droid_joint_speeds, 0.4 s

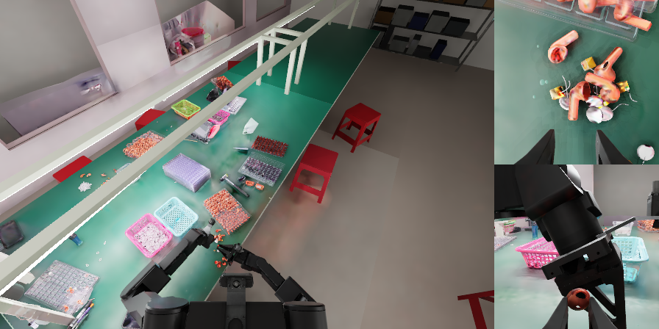R joints -15 13 47 -83 -19 27 -16, 358 105 95, 34 92 19, 94 -35 -3, 14. L joints 24 -35 -41 99 46 4 -68, 425 164 38, 32 -31 -89, -56 -82 9, 27. Camera -76 -22 1215, 66 -1 -75, 1 -100 1

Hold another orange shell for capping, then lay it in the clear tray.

[-0.01, 0.00, 0.01, 0.01, 0.01, 0.01, -0.01, 0.91, 0.00, 0.00, 0.00, 0.00, 0.00, 0.00, 0.00, 0.73]
